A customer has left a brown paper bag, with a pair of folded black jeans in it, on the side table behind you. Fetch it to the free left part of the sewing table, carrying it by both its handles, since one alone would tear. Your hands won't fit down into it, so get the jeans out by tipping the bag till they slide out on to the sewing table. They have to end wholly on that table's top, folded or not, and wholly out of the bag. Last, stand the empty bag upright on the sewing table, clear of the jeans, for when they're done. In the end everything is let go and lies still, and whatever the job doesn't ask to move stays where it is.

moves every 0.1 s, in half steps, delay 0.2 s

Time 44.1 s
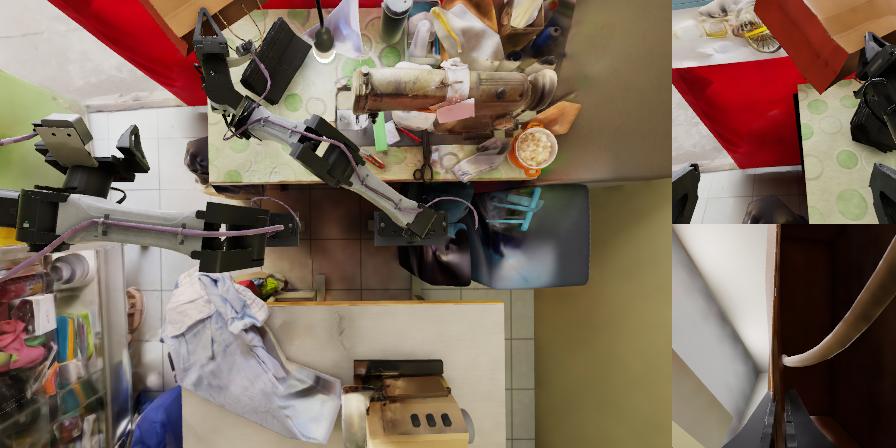C590 R424645366483477596475595518003 L393627297495539592599512501088

R468458479504486437498
R468472479502486438498
R468480477502486436498
R471482475504486437498
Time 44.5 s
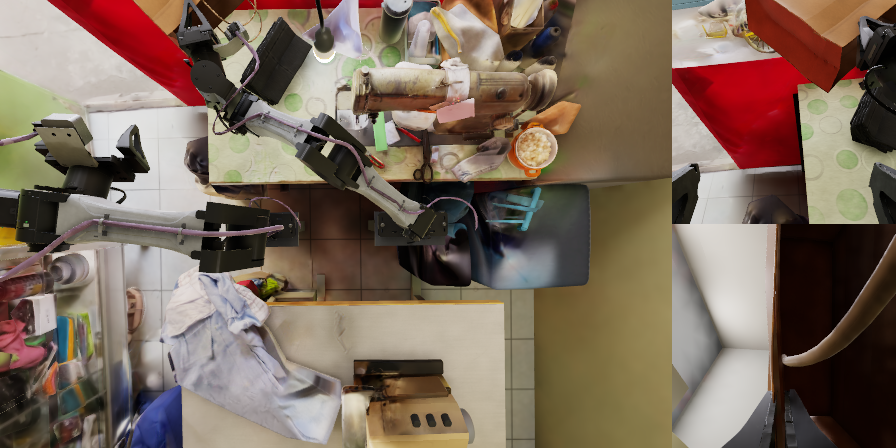C590 R421639365473483595501598518003 L393627297495539592599512501088

R475484472504484437498
R479482470504484437498
R483480470506484439498
R487478467506482439498
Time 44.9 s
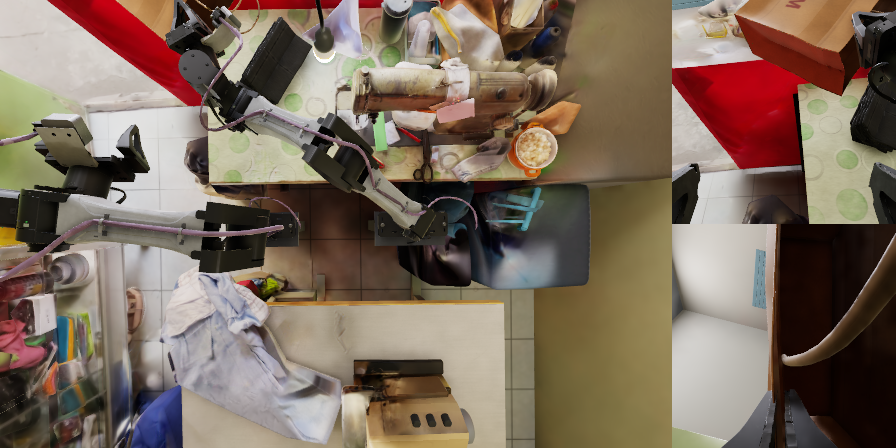C590 R418637363463492592528594519003 L393627297495539592599512501088

R489482465506482441498
R492486463506480441498
R494490460506480441498
R498492458506478441498
